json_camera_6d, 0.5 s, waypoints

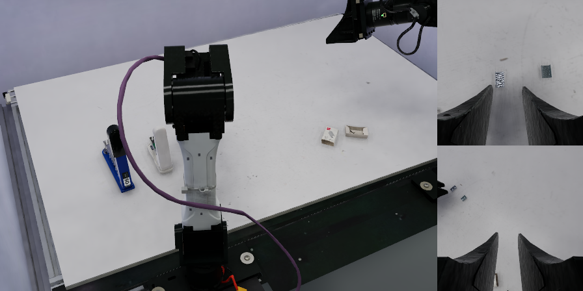R 274 -263 1098, -84 -1 54, 51 -35 78, 25. L -54 -60 1117, -7 -18 98, 100 -8 5, 35. Camera 755, 0 -74 -67
{"right": {"position": [0.274, -0.263, 1.098], "rotation": [-0.186, -0.936, -0.299, 0.512, -0.352, 0.784], "gripper": 0.025}, "left": {"position": [-0.054, -0.060, 1.117], "rotation": [-0.071, -0.980, -0.187, 0.995, -0.083, 0.054], "gripper": 0.035}}

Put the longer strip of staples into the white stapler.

{"right": {"position": [0.274, -0.263, 1.098], "rotation": [-0.186, -0.936, -0.299, 0.513, -0.352, 0.783], "gripper": 0.026}, "left": {"position": [-0.062, -0.086, 1.120], "rotation": [-0.026, -0.809, -0.587, 0.993, -0.091, 0.081], "gripper": 0.040}}
